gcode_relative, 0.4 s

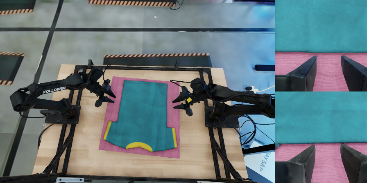R 32 -185 152, -12 77 -63, 98 0 -18, 31. L 60 173 151, -25 -73 -64, -97 17 18, 31. Camera -304 27 1034, 43 0 -90, 2 -100 0

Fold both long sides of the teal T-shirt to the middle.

T1 G91 G1 X-21.3 Y2.1 Z-0.6 A-0.1 B-1.7 C0.0 S31.9
T2 G91 G1 X-20.7 Y1.7 Z-0.5 A-0.1 B-2.1 C-0.9 S31.6
